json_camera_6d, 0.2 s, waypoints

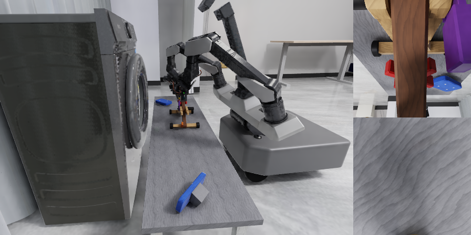R 19 -167 1628, 20 96 22, 62 -30 72, 11. L 34 -144 1173, -4 17 98, -100 2 -5, 38. Camera 770, -1 -93 -37
{"right": {"position": [0.019, -0.167, 1.628], "rotation": [-0.755, 0.005, 0.655, 0.625, -0.296, 0.722], "gripper": 0.011}, "left": {"position": [0.034, -0.144, 1.173], "rotation": [0.024, 0.985, -0.168, -0.999, 0.017, -0.046], "gripper": 0.038}}

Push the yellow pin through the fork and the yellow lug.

{"right": {"position": [0.018, -0.170, 1.627], "rotation": [-0.757, 0.002, 0.654, 0.624, -0.296, 0.723], "gripper": 0.000}, "left": {"position": [0.035, -0.142, 1.171], "rotation": [0.030, 0.984, -0.176, -0.999, 0.023, -0.041], "gripper": 0.039}}
